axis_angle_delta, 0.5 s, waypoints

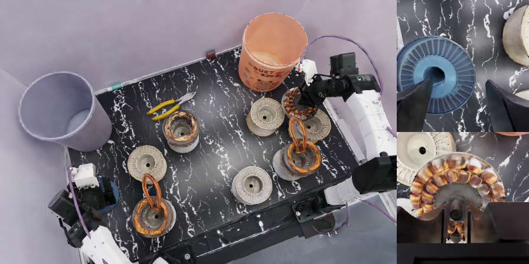R 377 -351 187, 46 32 -83, 55 -84 -2, 16. L 310 432 145, 67 -9 -74, -15 -99 -2, 70. Camera 122 145 1045, 29 -11 -95, -33 -94 0

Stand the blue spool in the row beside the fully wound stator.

right position: 0.0 0.0 0.0; rotation: -0.27 0.06 -0.96 0.1; gripper: 0.0
left position: 0.5 0.3 -0.6; rotation: -0.96 0.04 0.27 1.6; gripper: 7.0
